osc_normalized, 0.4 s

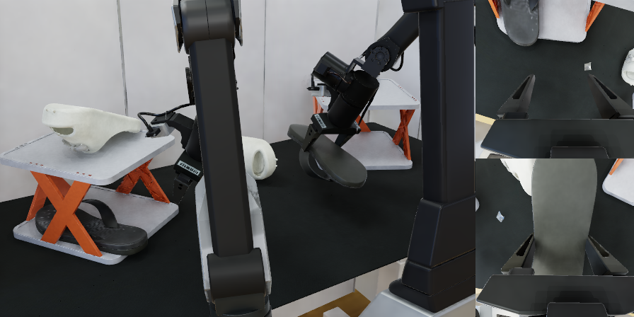R 368 -114 122, 48 13 -87, -5 -98 -17, 79. L 331 230 135, 47 8 -88, 57 -78 24, 94. Camera -490 621 553, 79 -48 -38, -52 -85 -1

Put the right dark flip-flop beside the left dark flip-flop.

[-0.014, 0.020, 0.124, 0.018, -0.317, 0.336, 0.18, 0.014, -0.228, 0.197, -0.356, 0.209, -0.021, -1.00]
